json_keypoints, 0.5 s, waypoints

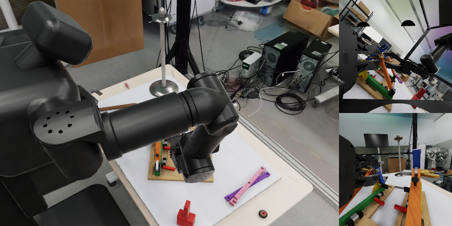R 389 36 139, 25 95 -21, -12 -19 -97, 32. L 342 80 134, 80 -60 4, -35 -51 -79, 19. Camera -52 -630 977, 40 59 -70, 83 -56 0
{"right": {"points": [359.3, -76.9, 165.0, 392.1, 41.4, 164.8, 385.9, 31.6, 114.1]}, "left": {"points": [246.4, 152.1, 129.7, 335.1, 69.8, 118.6, 348.7, 89.6, 149.5]}}

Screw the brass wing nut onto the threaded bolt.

{"right": {"points": [359.3, -76.7, 165.4, 392.2, 41.8, 165.7, 385.9, 31.6, 113.6]}, "left": {"points": [245.1, 151.7, 131.0, 338.8, 76.2, 126.2, 343.7, 83.8, 144.0]}}
